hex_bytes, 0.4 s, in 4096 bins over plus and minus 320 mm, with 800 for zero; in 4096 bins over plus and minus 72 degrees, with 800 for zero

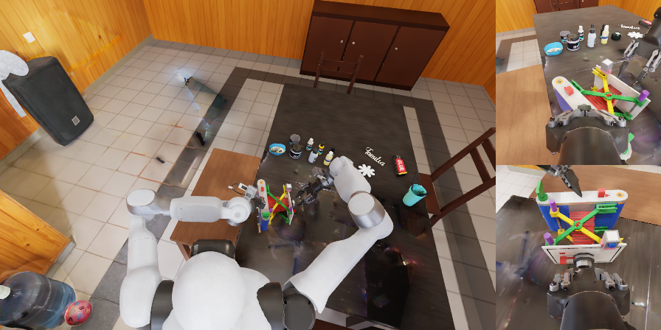R 281 1073 646, -50 86 -4, -6 1 100, 48. L 100 1028 629, 42 69 59, 82 -1 -57, 0. Camera 1162, 2 77 63, 100 -2 0

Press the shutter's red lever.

8447647F58048287FF7547FF7FD7FF800800800FFF
